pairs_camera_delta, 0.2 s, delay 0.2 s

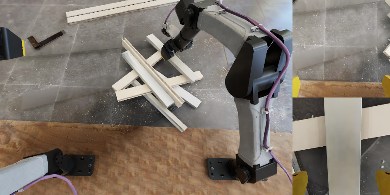R 122 -214 627, -26 21 94, 79 -52 33, 76. L -343 -113 301, 1 -14 99, 100 1 -1, 93. Camera 578, -2 -36 -93

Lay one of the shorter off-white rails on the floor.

R: position x=+1 y=+8 z=+22 rotation rx=-2.1 ry=+0.8 rz=-0.8 grip=-5 | L: position x=+0 y=+0 z=+0
